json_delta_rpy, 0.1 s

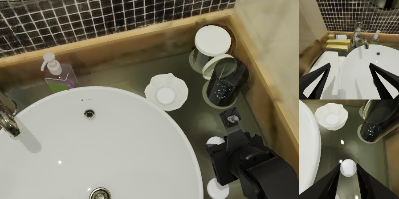R 439 -219 24, 64 2 -77, 3 -100 0, 42. L 442 241 160, 93 2 -36, 2 -100 0, 99. Camera 315 -12 622, 42 -16 -89, -36 -93 0

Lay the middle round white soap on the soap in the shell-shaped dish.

{"right": {"position": {"x": 2.1, "y": -0.1, "z": 12.1}, "rotation": {"roll": 0.1, "pitch": -0.8, "yaw": -0.3}, "grip": 0.35}}
